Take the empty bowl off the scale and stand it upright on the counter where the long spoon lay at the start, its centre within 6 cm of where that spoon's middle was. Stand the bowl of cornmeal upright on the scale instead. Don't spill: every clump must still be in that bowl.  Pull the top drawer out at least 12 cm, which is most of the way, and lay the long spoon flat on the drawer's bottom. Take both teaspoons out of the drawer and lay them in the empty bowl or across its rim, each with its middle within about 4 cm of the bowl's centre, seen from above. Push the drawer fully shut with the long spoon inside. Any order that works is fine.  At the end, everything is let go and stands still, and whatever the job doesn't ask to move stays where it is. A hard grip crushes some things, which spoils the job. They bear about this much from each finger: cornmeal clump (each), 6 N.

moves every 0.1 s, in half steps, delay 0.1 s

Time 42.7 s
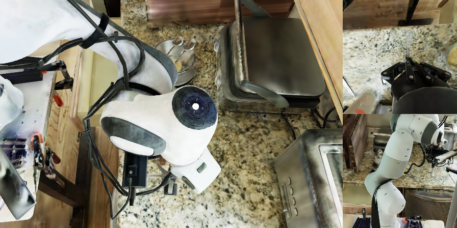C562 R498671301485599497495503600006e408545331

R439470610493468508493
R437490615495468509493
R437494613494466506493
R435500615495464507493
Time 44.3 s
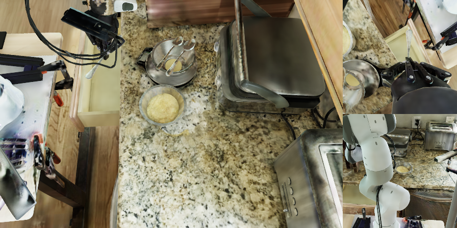C562 R445681401487598483407494536006e386533369

R446552608511470498493
R451566599510472497493
R454576592510472497493
R478604554507484498493e647566505
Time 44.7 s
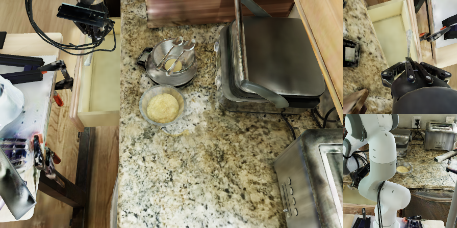C562 R435692420491599487402493516006e400538369

R498624518503494497493e632582535
R511616500
R509602503
R527576501
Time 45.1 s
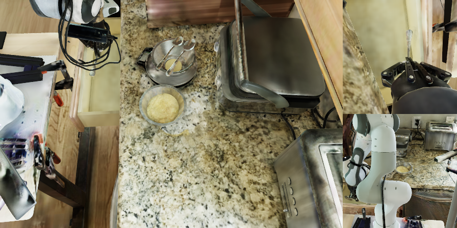C562 R435717422492599489401493513006e425554374

R531566503
R524552504
R525536503
R515514501
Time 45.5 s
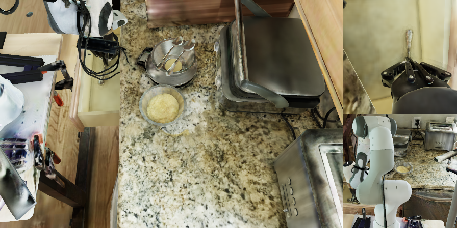C562 R440726423492599489401493513006e431562377

R504506499
hold
hold
hold
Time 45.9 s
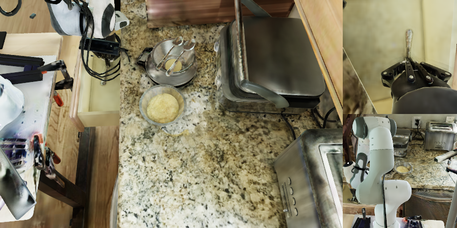C562 R440727423492599489401494513006e432563377

hold
R499500497498500499519
R499500497498500499519
R488484498498500499518
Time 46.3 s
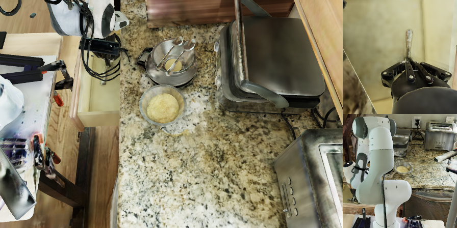C562 R440727423493599488401494513021e431561377

R481468499500500500509
R477448498
R480440497
R484434496
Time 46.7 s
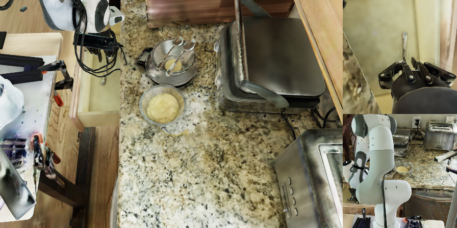C562 R436717423493599488401495513026e424554375

R484430496
R484410496496494494500
R482394496491488488500
R438416495488486485500
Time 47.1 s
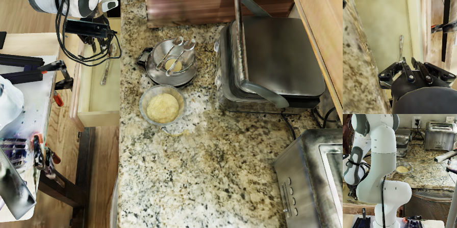C562 R434701423498599486400499509026e411544372

R398452493488486485500
R381502495490486486487
R397522497491486484487
R449550499493490489477
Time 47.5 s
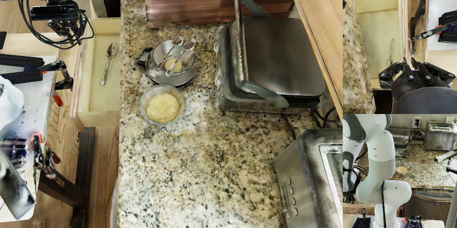C562 R410699422513597478401512496012e399539376

R494566498495494492486
R523558502497498497487
R509542505
R505512504
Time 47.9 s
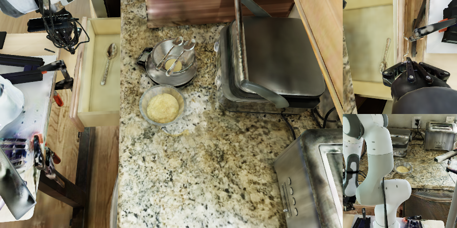C562 R411709422515596477401514494000e408544381

hold
hold
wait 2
R508500501501500496500
R516500502500500494500
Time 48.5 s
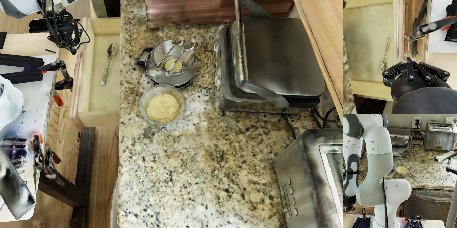C562 R412709422516596477401515494000e409545382

R532500501500500487500
R542500502500500483500
R564498504500498477500
R578498503501498473500
